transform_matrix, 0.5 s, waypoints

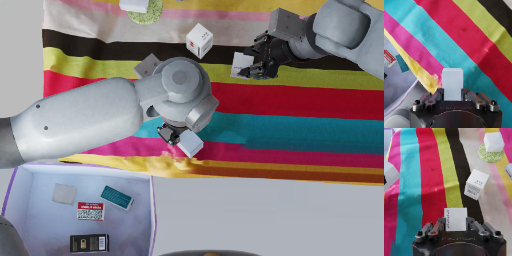R 529 -54 77, 10 50 -86, 98 -19 0, 34. L 380 67 81, 0 0 -100, 68 -73 0, 30. Camera 100 48 1222, 25 0 -97, 0 -100 0
right matrix: 0.165 0.982 0.096 0.529 0.844 -0.191 0.502 -0.054 0.511 -0.002 -0.860 0.077; gripper: 0.034
left matrix: 0.734 0.680 -0.002 0.380 0.680 -0.734 0.003 0.067 0.000 -0.003 -1.000 0.081; gripper: 0.030

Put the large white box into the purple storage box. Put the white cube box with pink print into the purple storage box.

right matrix: 0.157 0.982 0.101 0.451 0.838 -0.187 0.513 0.012 0.523 0.004 -0.852 0.081; gripper: 0.000
left matrix: 0.734 0.680 -0.001 0.292 0.680 -0.734 0.003 0.241 0.001 -0.003 -1.000 0.060; gripper: 0.000
